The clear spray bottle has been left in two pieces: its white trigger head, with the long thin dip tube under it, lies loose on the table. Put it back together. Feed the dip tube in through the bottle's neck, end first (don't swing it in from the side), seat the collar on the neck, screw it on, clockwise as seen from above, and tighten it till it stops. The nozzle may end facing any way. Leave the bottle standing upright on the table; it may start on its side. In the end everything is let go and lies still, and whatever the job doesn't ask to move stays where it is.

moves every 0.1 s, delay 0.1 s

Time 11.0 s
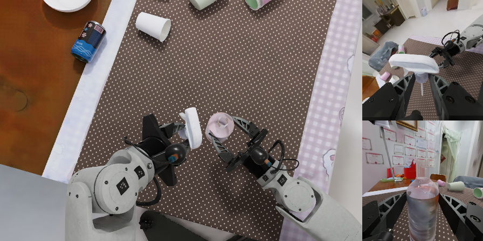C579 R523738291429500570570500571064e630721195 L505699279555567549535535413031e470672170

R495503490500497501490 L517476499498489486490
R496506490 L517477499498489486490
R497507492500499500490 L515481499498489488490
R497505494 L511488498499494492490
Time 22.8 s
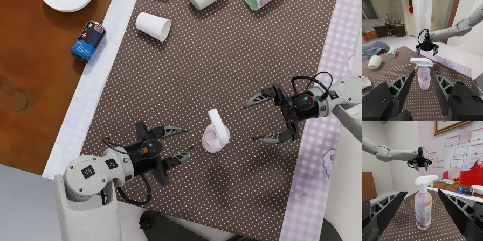C579 R539725287405500470470502595081e645707243 L506713277580546538543501410042e474678176

R498495501
R499495501
R499496501
R498496501
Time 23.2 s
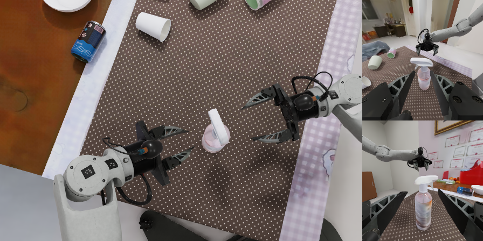C579 R539725287405500470470502595081e645707243 L506713277580546538543501410042e474678176

R498496501
R499496501
R499496501
R498495501
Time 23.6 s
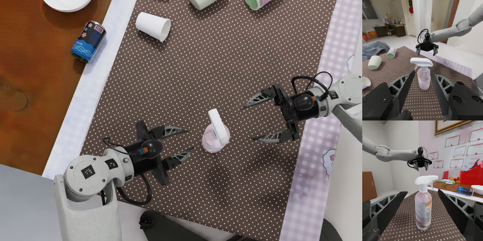C579 R539725287405500470470502595081e645707243 L506713277580546538543501410042e474678176

R498495501
R499496501
R499496501
R498495501
R498495501
R499496501
R499496501
R498495501
R498495501
R499496501
R499496501
R498496501
R498496501
done
